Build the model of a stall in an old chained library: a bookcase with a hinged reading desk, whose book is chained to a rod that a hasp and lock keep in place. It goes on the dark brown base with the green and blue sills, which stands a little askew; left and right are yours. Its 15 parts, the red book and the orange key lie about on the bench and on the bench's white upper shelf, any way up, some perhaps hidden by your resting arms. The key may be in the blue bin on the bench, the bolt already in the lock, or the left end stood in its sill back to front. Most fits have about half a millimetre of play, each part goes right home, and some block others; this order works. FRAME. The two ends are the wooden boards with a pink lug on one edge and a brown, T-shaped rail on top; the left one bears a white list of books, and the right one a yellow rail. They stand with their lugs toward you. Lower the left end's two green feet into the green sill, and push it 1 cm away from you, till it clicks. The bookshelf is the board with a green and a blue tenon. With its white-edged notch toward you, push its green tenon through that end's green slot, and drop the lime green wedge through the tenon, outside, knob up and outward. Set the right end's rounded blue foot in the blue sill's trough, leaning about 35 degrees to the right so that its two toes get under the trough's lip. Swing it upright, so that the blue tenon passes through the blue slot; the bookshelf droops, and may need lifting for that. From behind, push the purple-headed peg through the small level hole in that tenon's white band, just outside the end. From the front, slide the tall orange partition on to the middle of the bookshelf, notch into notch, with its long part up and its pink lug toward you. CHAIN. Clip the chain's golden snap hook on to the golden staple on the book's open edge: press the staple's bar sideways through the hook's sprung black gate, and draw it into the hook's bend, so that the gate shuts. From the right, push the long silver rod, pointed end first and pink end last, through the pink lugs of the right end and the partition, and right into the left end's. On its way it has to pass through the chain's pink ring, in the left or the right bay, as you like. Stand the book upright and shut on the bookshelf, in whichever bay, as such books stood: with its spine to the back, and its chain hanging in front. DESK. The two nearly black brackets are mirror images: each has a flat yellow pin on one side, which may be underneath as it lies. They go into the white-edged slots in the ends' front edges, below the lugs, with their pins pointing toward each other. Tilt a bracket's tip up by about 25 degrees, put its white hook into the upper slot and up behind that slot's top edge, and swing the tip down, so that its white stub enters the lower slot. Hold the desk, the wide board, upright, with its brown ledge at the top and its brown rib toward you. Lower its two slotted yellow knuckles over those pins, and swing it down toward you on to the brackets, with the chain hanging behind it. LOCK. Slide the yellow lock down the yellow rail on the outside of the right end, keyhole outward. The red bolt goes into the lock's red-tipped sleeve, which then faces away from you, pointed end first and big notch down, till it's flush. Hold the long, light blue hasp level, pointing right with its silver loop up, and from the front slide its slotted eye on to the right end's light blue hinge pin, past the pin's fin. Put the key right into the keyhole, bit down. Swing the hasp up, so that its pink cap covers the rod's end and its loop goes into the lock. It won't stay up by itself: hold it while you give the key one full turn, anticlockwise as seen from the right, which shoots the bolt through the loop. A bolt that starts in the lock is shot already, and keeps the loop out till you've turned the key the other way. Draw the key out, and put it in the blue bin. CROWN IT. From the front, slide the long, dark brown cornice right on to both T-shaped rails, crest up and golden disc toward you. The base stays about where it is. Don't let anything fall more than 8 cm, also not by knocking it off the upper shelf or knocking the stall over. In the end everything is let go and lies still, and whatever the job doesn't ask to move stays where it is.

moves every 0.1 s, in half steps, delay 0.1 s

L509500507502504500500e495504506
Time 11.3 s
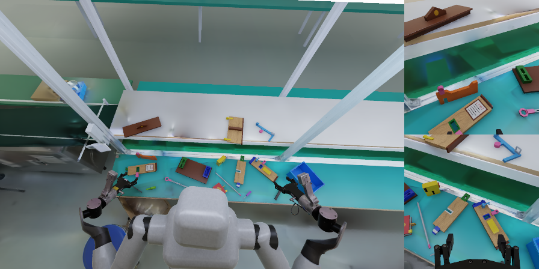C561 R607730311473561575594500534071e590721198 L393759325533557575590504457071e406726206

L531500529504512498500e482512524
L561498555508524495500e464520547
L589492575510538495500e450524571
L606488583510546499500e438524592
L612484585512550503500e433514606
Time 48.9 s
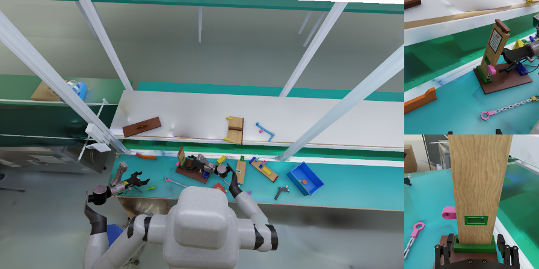C561 R474780357411527536537500593069e574752266 L413761325559562552575482437069e392719213

R508496501
R506498499
R504500502
R504500502
R504498502
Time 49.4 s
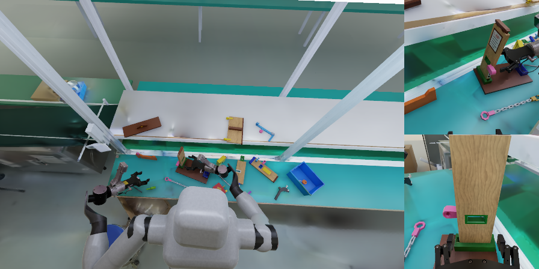C561 R475780357411527536537500593069e574751265 L413761325559562552575482437069e392719213

R502498504
hold
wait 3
R502496504500504502500e500502496
R509490511498512504500e496506482
R520484518495526508500e491512461
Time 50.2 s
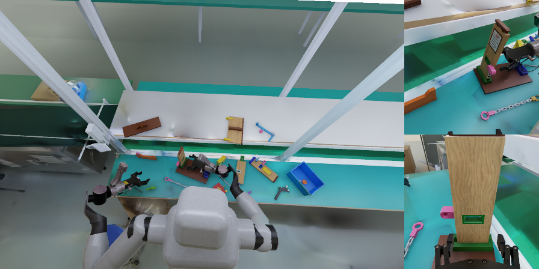C561 R476779358411526538540501592069e574752263 L413761325559562552575482437069e392719213

R536480525493540511500e487514441
R563482527491550511500e483514423
R592486524489558509500e480512409
R624496517485564507500e477506400
R655506503482570504500e477498394
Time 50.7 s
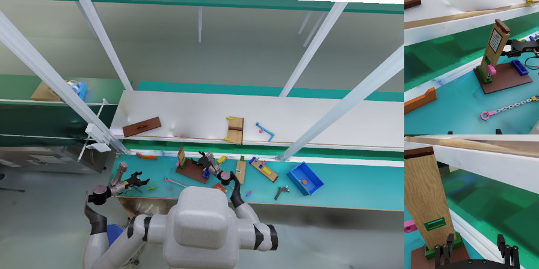C561 R493775366434525571575511566069e570754247 L413761325559562552575482437069e392719213

R681514484480572498500e476490390
R695520461479570494500e477480392
R699522438479568490500e477474398
R690520419479564486500e478468406
R669512413481554484500e481466419
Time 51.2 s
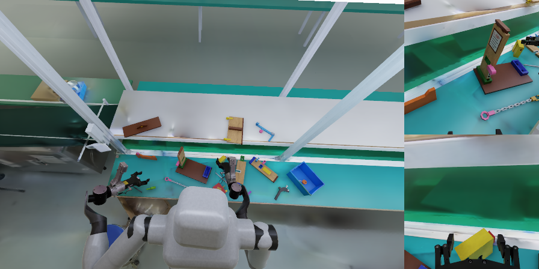C561 R543778359491541591599511505069e565751222 L413761325559562552575482437069e392719213

R639504416483544485500e484468435
R604500429487534489500e488474451
R558498455491518493500e493482470
R523500482496506496500e497492488
R506500495
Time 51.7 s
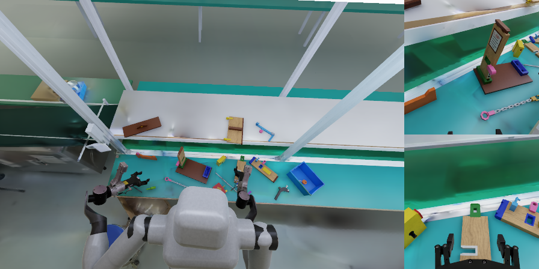C561 R570779343522551583597500474069e562745209 L413761325559562552575482437069e392719213

hold
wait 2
R500518500e500500500
R500560502e504502504
R498594498e507504507
R498580496e509504507
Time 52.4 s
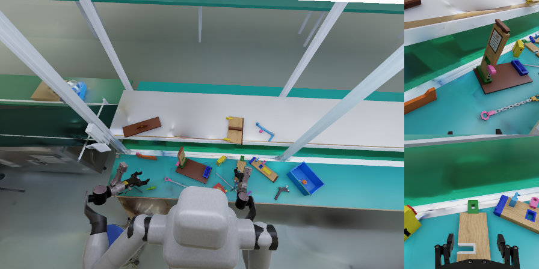C561 R571787343523550583596500473069e562745209 L413761325559562552575482437069e392719213

R496538498e504502504
R496508502
R496498502
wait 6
R504512518e502510518
R510532551e504528550
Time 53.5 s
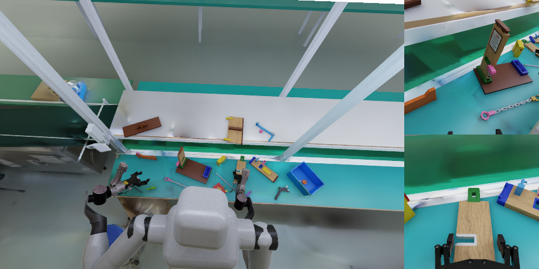C561 R570794343523551583596499474069e563746211 L413761325559562552575482437069e392719213

R515536561e505530560
R509516535e503516534
R503504510
R502504500
R502504498
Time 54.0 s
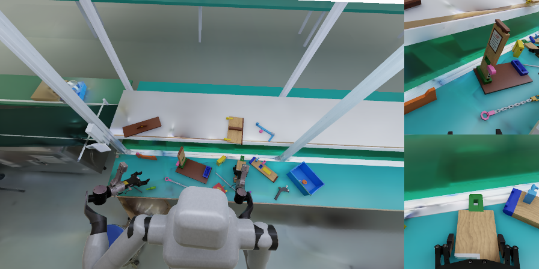C561 R572799352523550583597500474069e563750219 L413761325559562552575482437069e392719213

R502504498
R502504498
R502504498
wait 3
R502502498500500500460
R502502498500500500460
R500502498500500500460
R500502498500500500460
R500502498500500500460
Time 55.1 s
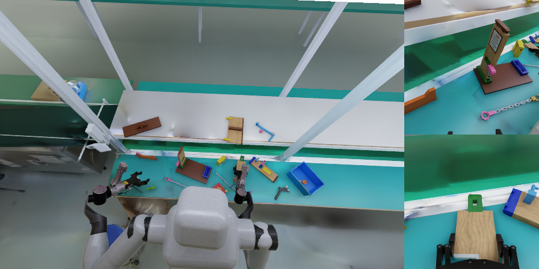C561 R572799352523550583596500474064e563750219 L413761325559562552575482437069e392719213

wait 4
R500490500
R500478500
R500468502
R501458506
R501454510e516498501
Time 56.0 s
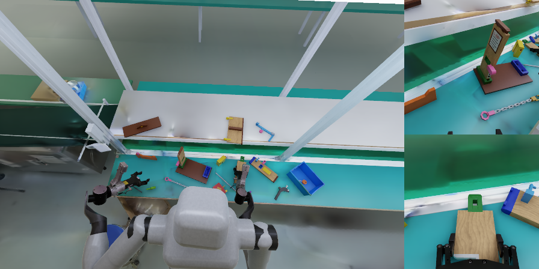C561 R572797350523552582597499474064e564749218 L413761325559562552575482437069e392719213

R501466510e518498502
R495466508
R495460508
R495456508
R499456508
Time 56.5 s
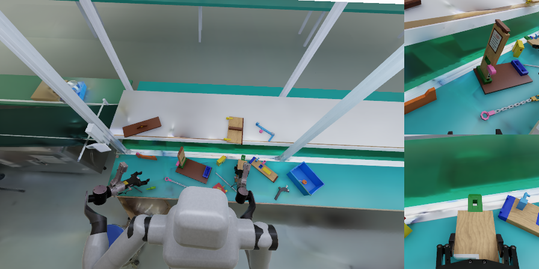C561 R572791350523552582596499474064e566749217 L413761325559562552575482437069e392719213

R501454508
R501466508
R499478508
R499486506
R499486508
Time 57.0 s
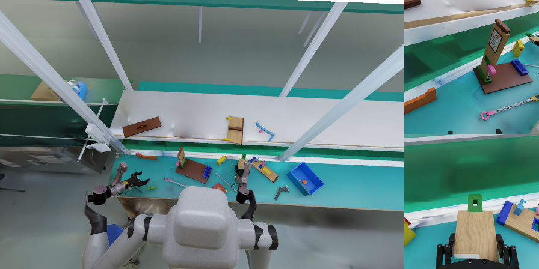C561 R572786351523552582596499474064e566749217 L413761325559562552575482437069e392719213

R499484508
R499484508
R499488506
R500494504
R500496502
R500496502
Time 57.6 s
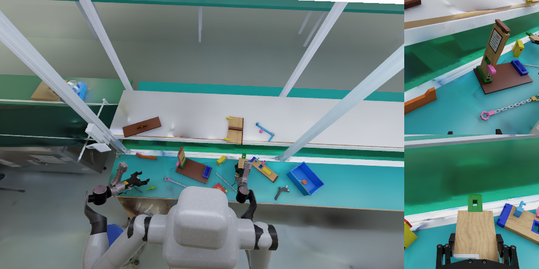C561 R572785351523551583596500474064e566749217 L413761325559562552575482437069e392719213

hold
hold
hold
R487496509502496502490e503502506
R447482535506482505490e516506523
R393464562513462509490e532512543
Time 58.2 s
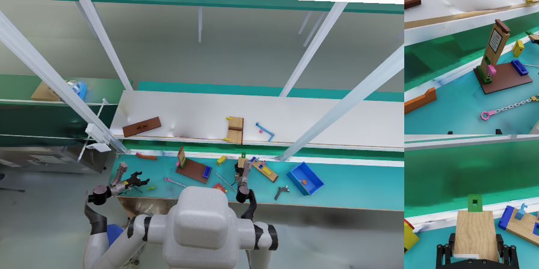C561 R570783353520550585597501477064e567749219 L413761325559562552575482437069e392719213

R350446575517446509490e548512564
R319436568519434508490e559510581
R303434547518424504490e568502594
R309442519516418499490e573490602
R328458487512418495490e575478604
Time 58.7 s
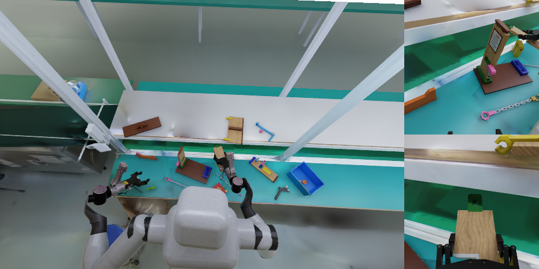C561 R526770367465537586594508534064e580750237 L413761325559562552575482437069e392719213

R362480462507424489490e573464600
R399502445503430486490e570454590
R438516439498436482490e563448579
R475526444494448480490e554448566
R500526456494462482490e545452550
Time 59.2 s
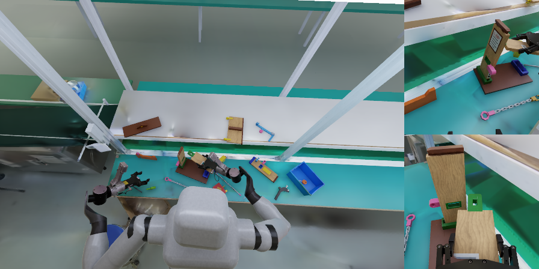C561 R497768354423541548553501585064e597741259 L413761325559562552575482437069e392719213

R511522465495472486490e533460533
R510514481495484492490e518476519
R506506495498494496490e507490507
hold
hold
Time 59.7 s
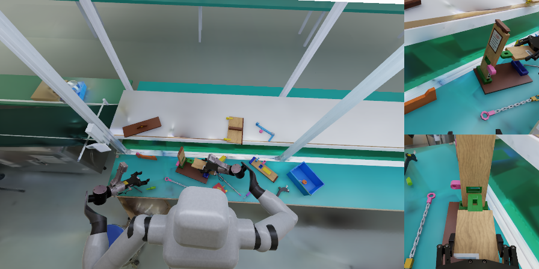C561 R498771348419549533538500593064e604734266 L413761325559562552575482437069e392719213

R500504498
R500504498
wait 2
R488508505e490508505
R465522515e471520519
R455524516e466524523
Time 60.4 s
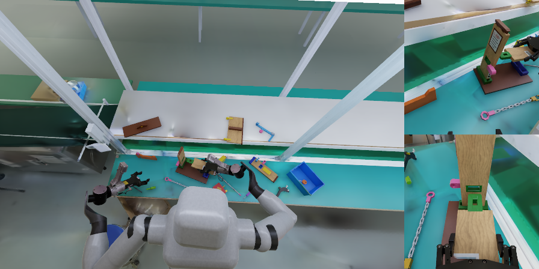C561 R497773348419550532537501593064e603734266 L413761325559562552575482437069e392719213

R472510506e481512512
R490500503
hold
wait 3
R496500502
R494500503
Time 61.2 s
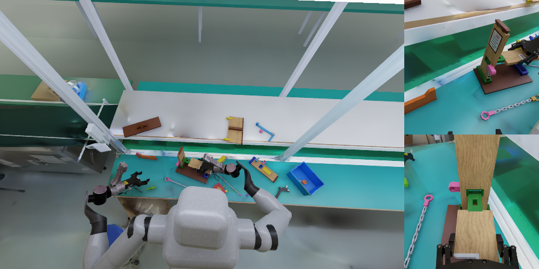C561 R492775350419549532537501593064e599737269 L413761325559562552575482437069e392719213

R492500503
R492500503
R496500502
R496500502
R494500503
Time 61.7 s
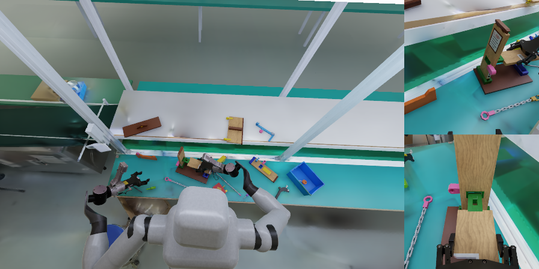C561 R491776350419549532537501593064e597738270 L413761325559562552575482437069e392719213

R494500503
R494500503
R494500503
R494500503
R496500502
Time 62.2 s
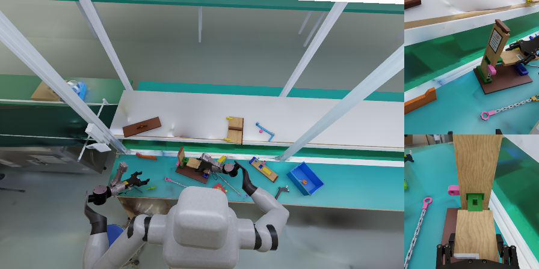C561 R490776351419549532537501593064e597738271 L413761325559562552575482437069e392719213

R494500503
R494500503
R494500503
R494500503
R494498503
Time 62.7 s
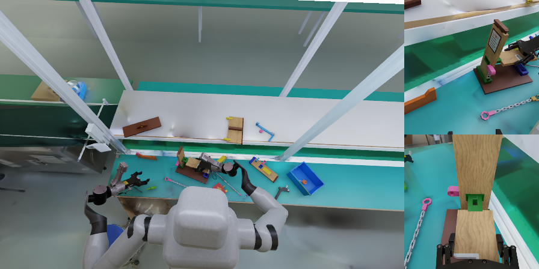C561 R488776352419549532537501593064e596738271 L413761325559562552575482437069e392719213

hold
hold
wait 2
R492498503502500498490
R486498505
R484498505500500498490
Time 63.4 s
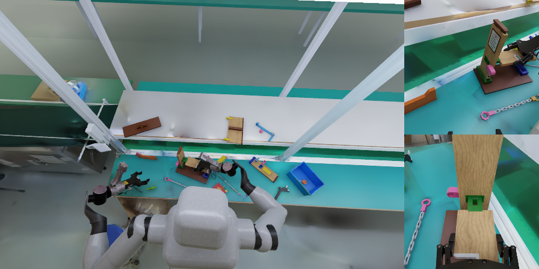C561 R487776352420550532537500593064e595739272 L413761325559562552575482437069e392719213

R486498505
R488498505500498498490
R488498505
R488498505498500498490
R490498503
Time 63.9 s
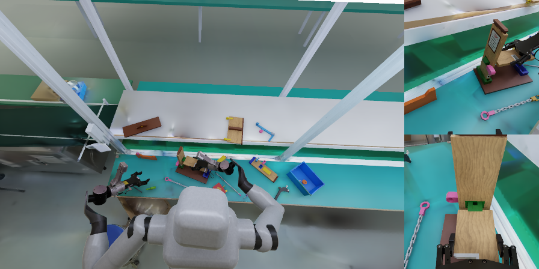C561 R484775353420551532537500593064e592739275 L413761325559562552575482437069e392719213

R492498503
R492498503500500498490
R492498503
R492498503
R494500503
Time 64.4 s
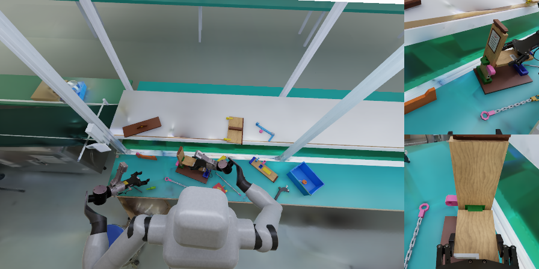C561 R482775354421553532537500593064e590740277 L413761325559562552575482437069e392719213

R494500503
hold
R496498500
R494498501
R494498501
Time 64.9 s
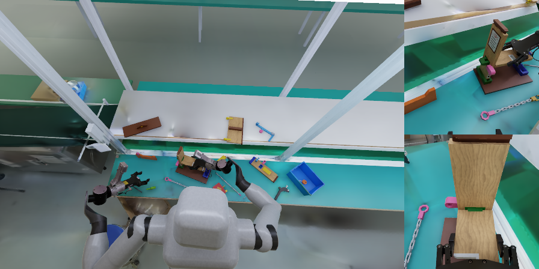C561 R481775355421553532537500593064e589740277 L413761325559562552575482437069e392719213

R494498503
R494498503
R496500500502498504490
R496502500503498508490
R498504500503500510490
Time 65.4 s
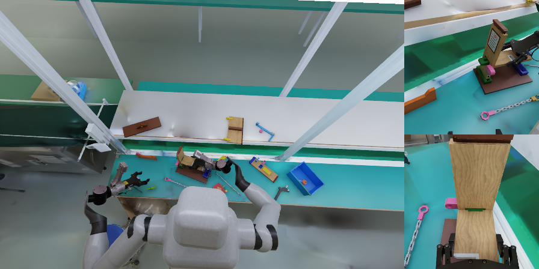C561 R480775355420552531537500593064e589740278 L413761325559562552575482437069e392719213

R498502498503500508490
hold
hold
hold
hold
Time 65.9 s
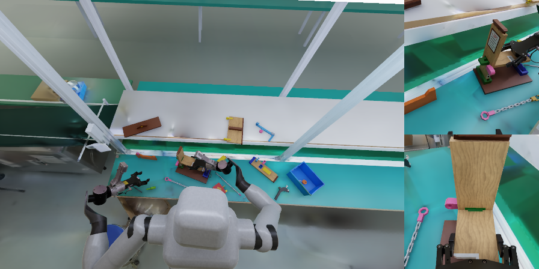C561 R480776355419548532537500593064e589741276 L413761325559562552575482437069e392719213

R500500500500500500514
R500500500500500500506
R500500500500500500505
hold
hold
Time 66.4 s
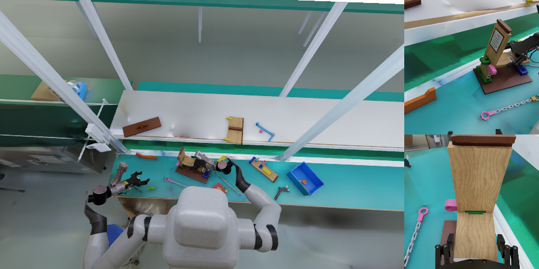C561 R480776355419548532536500593069e590740276 L413761325559562552575482437069e392719213

hold
R522490494e517494488
R556468479e550480472
R566466474e557474465
R537484485e530486479
R509500493
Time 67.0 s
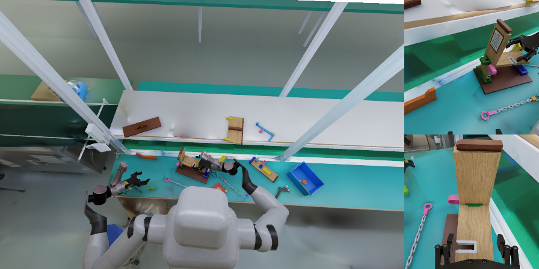C561 R488770352418548532537499593069e596738272 L413761325559562552575482437069e392719213

hold
hold
hold
L500500500500500502467
L500500500500500502467
L500500500500500500478
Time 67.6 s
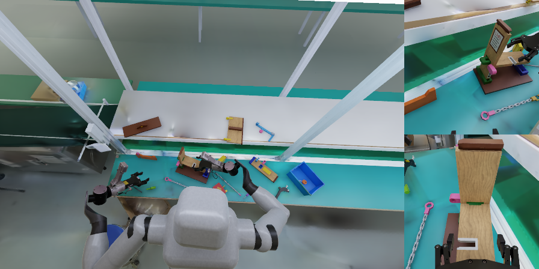C561 R489770351418548532536499593069e597737271 L413761325558562552575483437050e392719213

L500500500500500500495e494490499
Le494490499
hold
hold
L506510501501508506500e489494509
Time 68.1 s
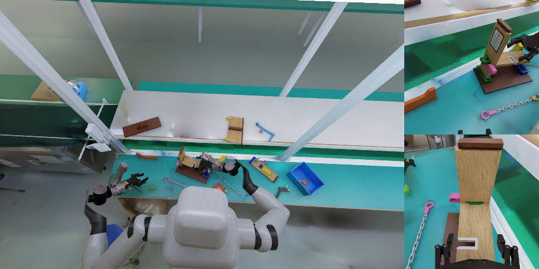C561 R489770351418548532536499593069e597737271 L413761325558562552575483437037e391718214

L518542500502530518500e467486533
L529580491501558532500e443474559
L528606473500578542500e433462580
L510610453496584543500e437456584
L491594443491574537500e452458574
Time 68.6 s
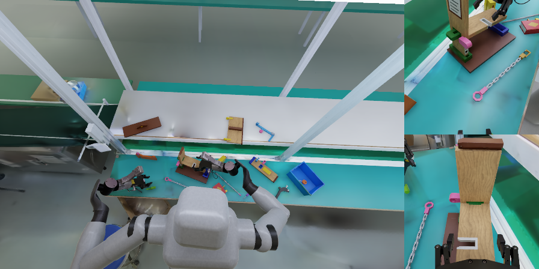C561 R489770351419548532536499593069e597737271 L417779321558577526541500409037e381713225

L484558459492548525500e470468549
L494522482495518508500e488486521
L500504496
hold
hold
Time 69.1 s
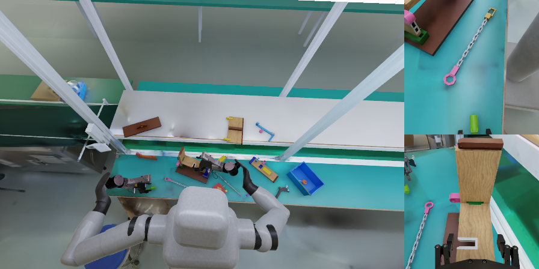C561 R489770351419548532536500593069e597737271 L415789314550586507514500401037e375708235

hold
L508512501e498498504
L522534504e494498519
L530548503e490496527
L524540500e492494523
L510518497e497496510
L502504500
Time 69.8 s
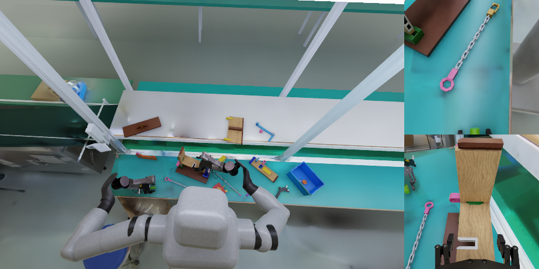C561 R489770351419548532536500593069e597737271 L419797315550586507514500401037e374707239

hold
hold
hold
hold
L502502500502500500463
L502504500502500500463
